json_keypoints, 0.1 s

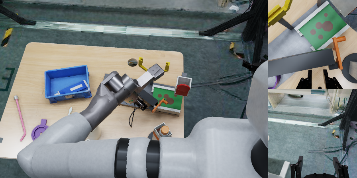R 574 -225 144, 81 14 -57, 15 -99 -2, 70. L 355 234 111, 26 -27 -93, -72 -70 0, 25. Camera -147 225 1115, 49 4 -87, 8 -100 0
{"right": {"points": [476.9, -241.0, 212.3, 567.6, -180.0, 145.3, 581.3, -269.1, 143.5]}, "left": {"points": [323.8, 266.9, 221.8, 338.6, 218.4, 110.7, 371.3, 250.0, 110.5]}}

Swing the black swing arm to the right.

{"left": {"points": [281.0, 281.3, 243.9, 301.8, 224.1, 138.0, 335.7, 255.7, 137.7]}}
